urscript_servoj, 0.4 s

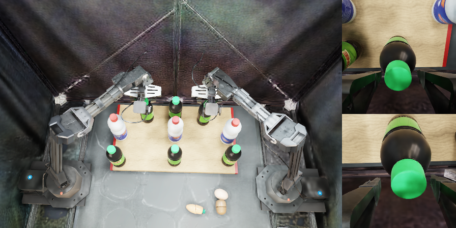R joints -45 21 -22 -1 92 -135, 328 -142 195, -1 -1 -100, 1 100 -1, 50. L joints 45 24 -25 0 93 135, 331 133 188, -3 2 -100, 1 100 2, 49. Camera -212 6 1238, 42 1 -91, 2 -100 0
servoj([-0.7903, 0.3674, -0.3826, -0.0120, 1.5983, -2.3496]) # right
rq_move(47) # right
servoj([0.7768, 0.4118, -0.4294, 0.0041, 1.6246, 2.3583]) # left
rq_move(49) # left

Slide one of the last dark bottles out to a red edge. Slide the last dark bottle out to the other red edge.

servoj([-0.7792, 0.3550, -0.3827, -0.0117, 1.5979, -2.3433]) # right
rq_move(45) # right
servoj([0.7763, 0.3897, -0.4306, 0.0044, 1.6276, 2.3473]) # left
rq_move(48) # left
